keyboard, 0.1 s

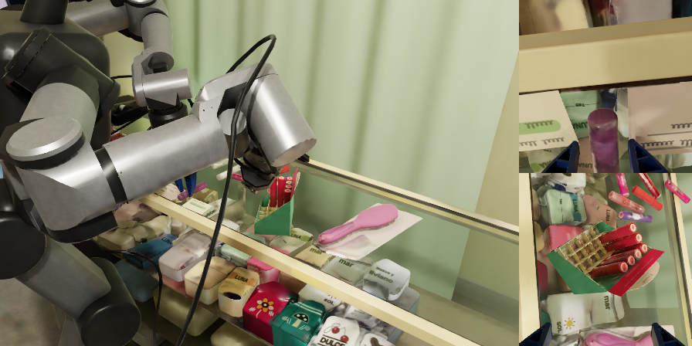R 17 430 791, -1 68 74, 58 -60 56, 60. L -185 625 1061, 10 99 11, -75 0 67, 30. Camera 648, 0 48 88, 100 1 0

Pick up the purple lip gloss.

R> d1 w1 k1 q2 l1 x1 L> f1 x1
